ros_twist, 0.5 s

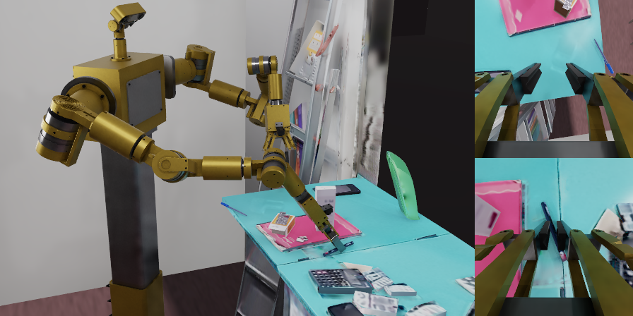R 748 -136 21, 46 36 -81, 61 -79 0, 12. L 475 164 129, 17 -30 -94, -86 -51 0, 46. Camera 983 -1676 860, -32 88 -34, 94 34 0

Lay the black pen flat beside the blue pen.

right_twist: {linear: {x: -0.158, y: -0.010, z: 0.115}, angular: {x: 0.00, y: -0.06, z: 0.58}}
right_gripper: {position: 0.005}
left_twist: {linear: {x: 0.000, y: 0.000, z: 0.000}, angular: {x: 0.00, y: 0.00, z: 0.00}}
left_gripper: {position: 0.046}
